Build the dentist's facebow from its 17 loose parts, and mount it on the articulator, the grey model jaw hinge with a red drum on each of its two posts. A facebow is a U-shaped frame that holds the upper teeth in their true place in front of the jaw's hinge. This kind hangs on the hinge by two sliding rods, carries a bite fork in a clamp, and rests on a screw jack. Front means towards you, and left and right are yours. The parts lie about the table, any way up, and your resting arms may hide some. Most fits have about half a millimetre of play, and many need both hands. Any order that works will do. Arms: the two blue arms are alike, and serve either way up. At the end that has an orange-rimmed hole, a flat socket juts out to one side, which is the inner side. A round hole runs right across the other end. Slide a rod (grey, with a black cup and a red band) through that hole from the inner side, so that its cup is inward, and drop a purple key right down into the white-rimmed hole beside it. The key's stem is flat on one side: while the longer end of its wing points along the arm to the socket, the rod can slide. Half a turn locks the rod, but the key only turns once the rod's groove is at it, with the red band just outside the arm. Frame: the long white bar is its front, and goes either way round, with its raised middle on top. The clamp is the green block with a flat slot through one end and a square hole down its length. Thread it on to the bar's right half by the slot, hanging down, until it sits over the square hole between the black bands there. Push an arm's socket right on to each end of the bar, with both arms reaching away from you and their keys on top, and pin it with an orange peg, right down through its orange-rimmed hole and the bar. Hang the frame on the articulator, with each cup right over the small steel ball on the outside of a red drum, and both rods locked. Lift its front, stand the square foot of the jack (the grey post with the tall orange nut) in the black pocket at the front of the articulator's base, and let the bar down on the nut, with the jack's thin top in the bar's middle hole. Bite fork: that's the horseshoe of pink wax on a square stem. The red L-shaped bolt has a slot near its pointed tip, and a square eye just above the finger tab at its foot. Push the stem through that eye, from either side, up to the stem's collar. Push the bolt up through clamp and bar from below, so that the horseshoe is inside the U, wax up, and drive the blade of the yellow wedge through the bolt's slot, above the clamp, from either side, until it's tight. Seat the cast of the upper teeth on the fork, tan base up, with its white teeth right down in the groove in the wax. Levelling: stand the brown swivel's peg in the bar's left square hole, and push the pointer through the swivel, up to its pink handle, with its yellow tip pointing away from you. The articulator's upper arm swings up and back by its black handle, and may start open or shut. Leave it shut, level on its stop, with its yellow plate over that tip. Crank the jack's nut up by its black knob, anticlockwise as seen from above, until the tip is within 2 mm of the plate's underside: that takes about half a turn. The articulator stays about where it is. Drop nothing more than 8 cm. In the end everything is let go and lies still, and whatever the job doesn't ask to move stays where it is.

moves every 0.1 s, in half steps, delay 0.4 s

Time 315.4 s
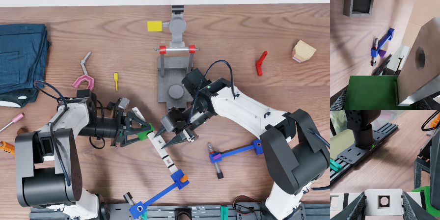C571 R497693290419527448446499584034 L487697302594533499532409526054

R500494502 L499496504
R500494502 L499496504
R500494502 L499496504
R500496502 L499498504
R500496500
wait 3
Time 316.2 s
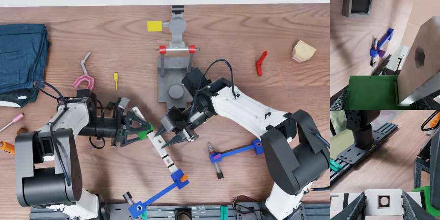C571 R497692290419527449447500584034 L487696302595533499532409526054

L504492499510498502490
L511488496516496503490
L512490488510496502490
R499504492 L514498478
R499506494491502496490 L512504480492502497490
R499508494489502496490 L512504480492502497490
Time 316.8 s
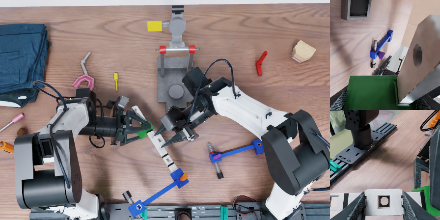C571 R497691291418527450447497585034 L487695303594534503533408520054

R499508494491502496490 L511504482494504497490
R499508492491502496490 L512504480494504497490
R499508492491502496490 L507510481491502496490
R501508492491500496490 L503516482487498496490
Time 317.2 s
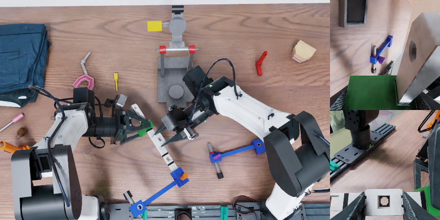C571 R497691291418527450447495584034 L487694304593535506533408519054

R501508492491500496490 L503514482487500496490
R499508494492500497490 L506514481487500496490
R499508494492500497490 L505514483489502496490
R499508494492500497490 L505514483489502496490
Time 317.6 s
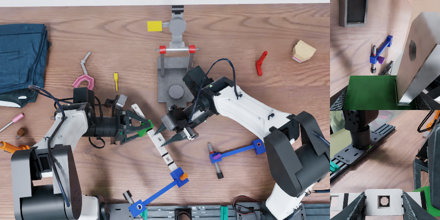C571 R497691291418527450447495585034 L487694304593535506533408520054

R499508494492500497490 L505514483489502496490
R499510496492500497490 L505514485491502496490
R499510496494500497490 L505514485491502496490
R499508496494500497490 L505514485491502496490
